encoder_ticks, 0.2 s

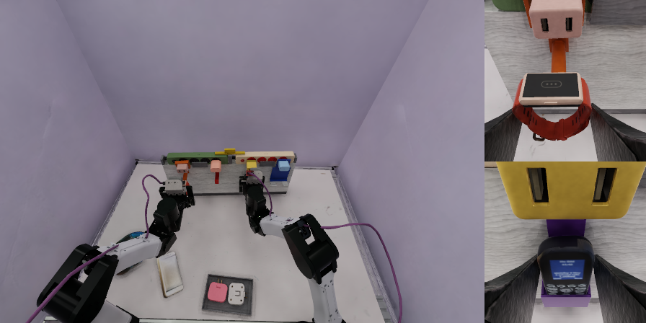R joints 32 123 71 52 28 -1, 544 -71 158, 100 6 0, 6 -100 0, 50. L joints -21 93 41 48 -25 -1, 452 206 188, 100 6 -6, 6 -100 1, 64. Camera -46 -24 880, 69 -1 -72, 1 -100 3
2408,3449,2851,2645,2361,2034,50,1806,3104,2511,2597,1762,2040,64

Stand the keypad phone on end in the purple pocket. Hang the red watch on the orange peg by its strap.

2408,3449,2851,2645,2361,2034,9,1812,3135,2531,2612,1769,2047,62
